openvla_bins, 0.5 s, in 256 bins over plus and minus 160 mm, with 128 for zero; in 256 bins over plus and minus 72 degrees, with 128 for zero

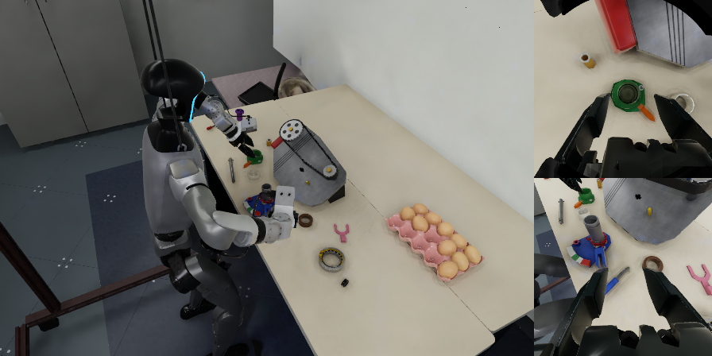R 49 101 1056, 9 -12 99, 99 9 -8, 47. L -53 -101 1326, 62 54 56, 11 65 -75, 64. Camera 863, 0 -74 -67

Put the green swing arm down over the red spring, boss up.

128 128 128 128 128 128 151 129 128 129 128 128 129 203
